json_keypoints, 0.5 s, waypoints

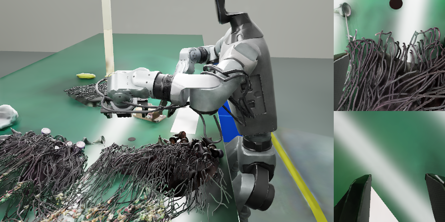R 235 -61 64, 33 47 -82, 80 -60 -3, 39. L 287 185 152, 16 -70 -70, -97 -24 1, 82. Camera 32 901 468, 19 -91 -37, -98 -20 0
{"right": {"points": [195.9, -117.7, 162.1, 211.8, -43.3, 64.8, 259.0, -78.9, 63.2]}, "left": {"points": [267.7, 269.3, 235.0, 237.7, 173.3, 152.1, 336.7, 197.2, 151.1]}}

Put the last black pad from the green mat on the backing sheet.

{"right": {"points": [268.5, -44.3, 125.9, 286.6, 35.4, 33.0, 336.2, 0.9, 32.8]}, "left": {"points": [267.6, 269.1, 234.7, 237.5, 173.1, 151.8, 336.5, 197.0, 150.7]}}
